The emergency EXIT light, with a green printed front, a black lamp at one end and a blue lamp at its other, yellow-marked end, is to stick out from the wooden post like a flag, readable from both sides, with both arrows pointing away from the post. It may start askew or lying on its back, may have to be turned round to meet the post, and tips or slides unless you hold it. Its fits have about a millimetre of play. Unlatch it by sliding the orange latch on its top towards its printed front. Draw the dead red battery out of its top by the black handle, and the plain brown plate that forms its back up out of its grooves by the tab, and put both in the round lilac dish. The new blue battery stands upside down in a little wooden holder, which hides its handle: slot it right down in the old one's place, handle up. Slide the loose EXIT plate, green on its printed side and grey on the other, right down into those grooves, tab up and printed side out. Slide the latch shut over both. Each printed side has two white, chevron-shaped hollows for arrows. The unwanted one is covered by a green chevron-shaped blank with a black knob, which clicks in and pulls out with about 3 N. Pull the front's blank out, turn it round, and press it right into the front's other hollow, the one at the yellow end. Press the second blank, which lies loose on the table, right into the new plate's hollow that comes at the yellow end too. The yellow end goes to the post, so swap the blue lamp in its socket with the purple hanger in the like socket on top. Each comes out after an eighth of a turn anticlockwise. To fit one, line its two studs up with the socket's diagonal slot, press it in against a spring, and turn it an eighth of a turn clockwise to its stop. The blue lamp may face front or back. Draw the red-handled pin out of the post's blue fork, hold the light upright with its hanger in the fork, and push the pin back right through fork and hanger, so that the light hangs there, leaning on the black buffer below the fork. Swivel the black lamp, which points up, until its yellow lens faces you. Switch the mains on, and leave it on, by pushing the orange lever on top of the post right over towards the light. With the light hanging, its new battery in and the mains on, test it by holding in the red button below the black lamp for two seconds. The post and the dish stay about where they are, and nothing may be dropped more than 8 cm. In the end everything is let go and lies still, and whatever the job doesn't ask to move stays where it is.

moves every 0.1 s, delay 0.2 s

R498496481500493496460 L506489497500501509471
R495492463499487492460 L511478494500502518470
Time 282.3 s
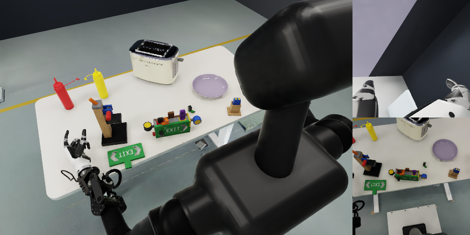C549 R596636475457424548522543588095e629658365 L403666382492435576415544529097e470669277

R494491455501483487467 L515473492499503523490
R489492454503480483484 L518472492498503525500
R485495463505480481495 L520472494497502525500
R482497472507480481500 L522473495496502526500
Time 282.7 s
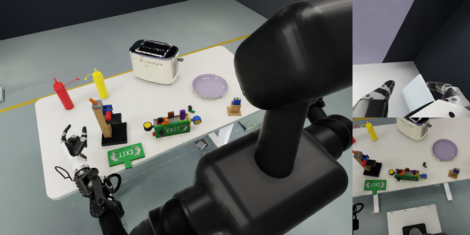C549 R593632461438430536509540591042e638655359 L409656380512437576407520532068e469667273

R479501482508482480500 L524474497495502526500
R476503489510484480500 L525476499493501526500
R474504495511485480500 L527479502492500525500
R473505500512486480500 L528482503491500525500
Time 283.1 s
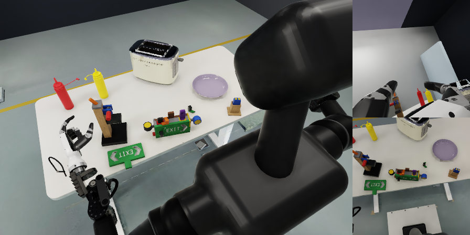C549 R585632449412453505490528596039e644645362 L421644379539455580408482534068e465663266

R471506503513487479500 L531486505488501524500
R470508504513487479500 L532488507487501523500
R469509505513488479500 L534493510485501522500
R468511506513489479500 L536497512484501521500
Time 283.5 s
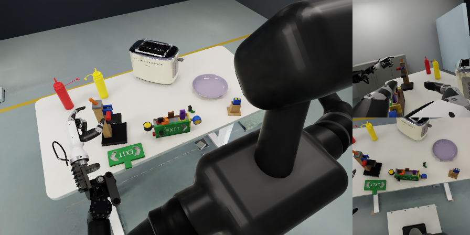C549 R574637450403486480478516596039e639639373 L434639381550486585419456540068e459657262

R467514504513490479500 L538500514483502520500
R467516504513491479500 L538505516481503518500
R467518502513491478500e481482518 L538511518480504516500
R467519501512491478500e481481517 L538515519479505515500
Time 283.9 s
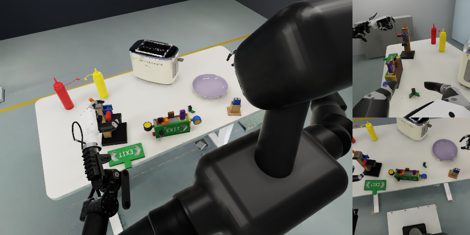C549 R563643453407519468469507595039e631634381 L446642386550520584433448552068e453650262

R469522500512492476500 L538522520478507513500
R467523498512493476500 L537524521478509511500
R466526494512493476500 L535530521478510509500
R467527492511493476500 L532534521478511508500
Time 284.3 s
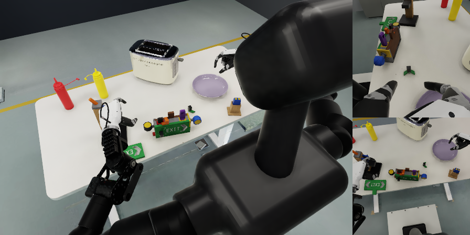C549 R551652454424556465460504592039e623628388 L462654393549556567448457574068e448645273

R468529489510493476500 L530539520478513505500
R467530486510494475500e464493509 L527540520479513504500
R468533483509495474500e459494507 L522538517482512503500e510500537
R469532482509494474500 L520535514485512501500
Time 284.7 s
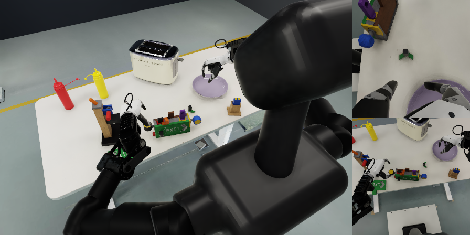C549 R538664451454584472455505589039e610627392 L475672400551579535465482592068e448644290

R470534480508495474500 L510520508492507500500
R470536477508496475500 L502504503
R472535475507496476500
R474534474505497477500e437501478
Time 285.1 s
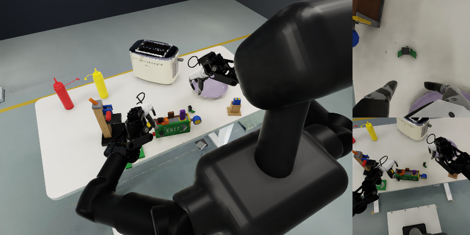C549 R525679444496599484453512588039e588627391 L482684403553584514478498597068e451644300

R484519484503498487500e461497485
R493503495502499496500
R501499502
hold
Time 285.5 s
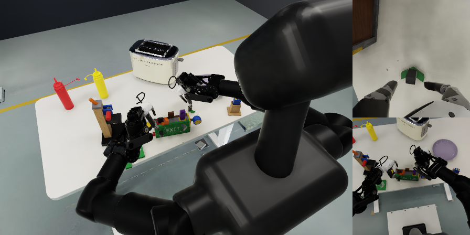C549 R518688437516598489453518587039e571628386 L482684403553584514478498597068e451644300

hold
hold
R501508499500498500500 L504507501
R503516498500497500500 L508514502
R505518498 L510515501
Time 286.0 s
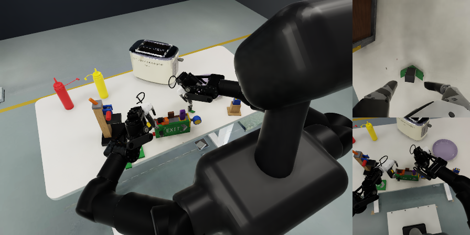C549 R518688437516598490453517587038e571629386 L482684404552584515478497598068e451644301

R504515498 L507513501
R502508499 L503508501
R500503499e500496501 L501504499
Re500495501
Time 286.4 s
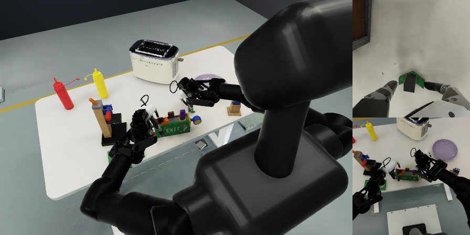C549 R520694436516598490452517586038e573630386 L485688404553584514478497598068e453646302

R501498503
R501499502
hold
hold
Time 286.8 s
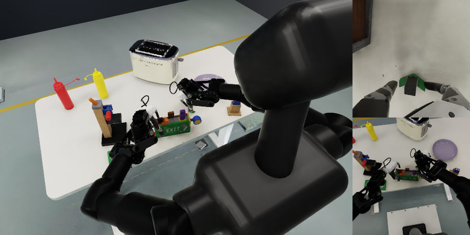C549 R519694436517598489451517586038e572630386 L485689404553584514478497598068e453646302

hold
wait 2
R501500500500500500464 L500500500500499500460
R501500500500500500464 L500500500500499500460
R500500500500500500490 L501500500500500500462
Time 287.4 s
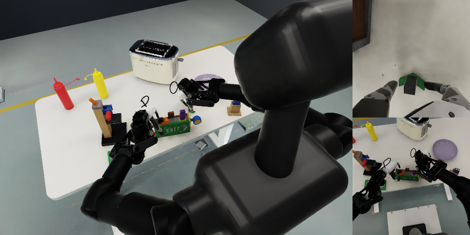C549 R520694436516598489452517586027e572630386 L485689404553584514478497597057e453646302

R499500500500500500490 L501500500500500500462
R499500500500500500490 L501500500500500500462
hold
hold
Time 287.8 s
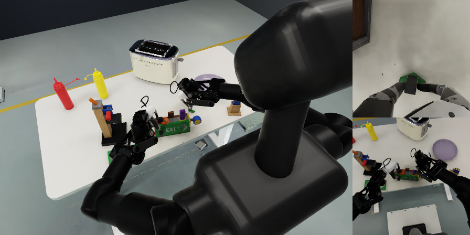C549 R520694436516598489452517586015e573629387 L485689404553584515477497597045e453646302

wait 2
R502494500500497500490 L499493500500502500490
R504488499500494499490 L498486500
R509489499501486497490 L485487500500510500490
R512494498502480496490 L473491500501518500490
R516496496502476496490 L466498500501516501490
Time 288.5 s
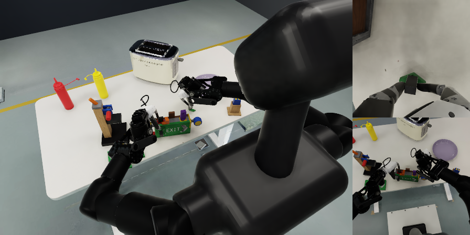C549 R520691436518598491445518582015e576627389 L485687403554583510483499599045e452644302

R516495494501473496490e533474512 L472499500501513501490
R517495492500473496490e531471509 L484505501500507501490
R516494492500473497490 L491510502
R515495490499473498490 L497507501
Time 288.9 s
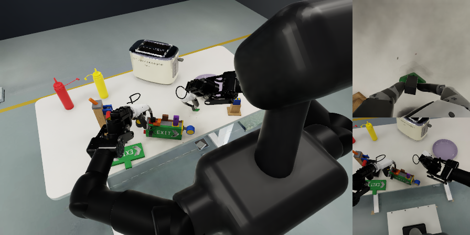C549 R526690433526597502417521552015e590619393 L476687402555583498506498600045e448637301

R514496489499473498490 L499503500
R514498488498473499490
R514499488497473500490
R515500489497473500490
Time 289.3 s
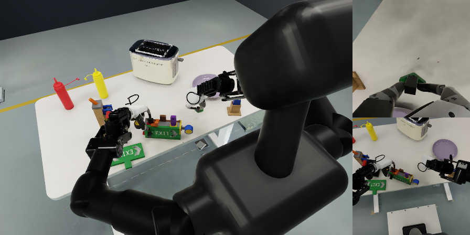C549 R530688428525596511404523513015e600611394 L475689402555584498506498600045e448637302

R515501489498473501490
R515503490498474502490
R516505492497475502490
R515506494497478502490
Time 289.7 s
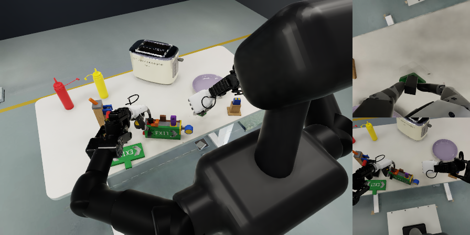C549 R534689423518597516405522476015e607608394 L475689402555584498506498600045e448637302

R513506496498481502490e497495500
R508510499499490501490e490494501
R502512502501497500490
R506497498
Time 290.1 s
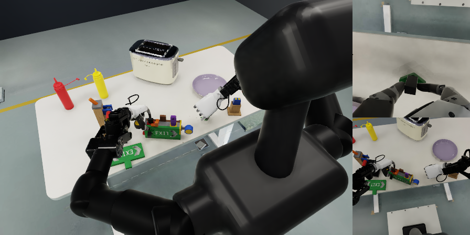C549 R540692420510598517417517447015e609607393 L475689402555584498506498600045e448637302

R515483494
R517475496e514474493
R516476496e511474492
R508484499
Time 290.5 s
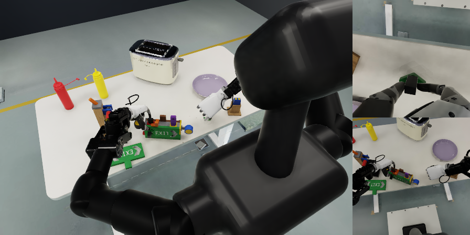C549 R545688419510598517418517446015e611603392 L475689402555584498506498600045e448637302

R502494500
hold
hold
hold
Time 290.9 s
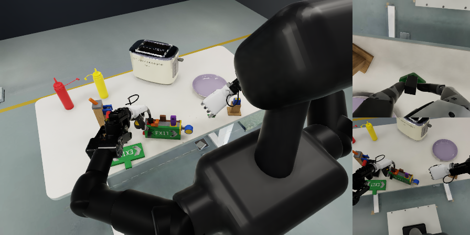C549 R547684418509598518418518446015e613598391 L475689402555584498506498600045e448637302

R500500499499500500527 L500500500500500500529
R500500500499500500527 L500500500500500500529
R500500501500500500514 L500500500500500500517
R500500500500500500505 L500498501501500500505
L500498501
hold
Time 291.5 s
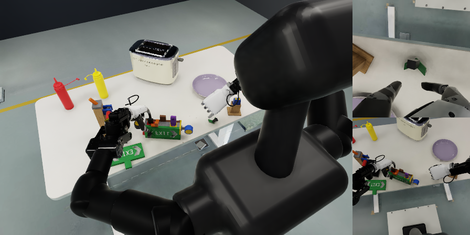C549 R547684418509598517418517446028e613598391 L475690402555584498506498600060e448637302

hold
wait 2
R499489498 L496493500
R498477495 L492487500
R496480497498506502500 L490483501
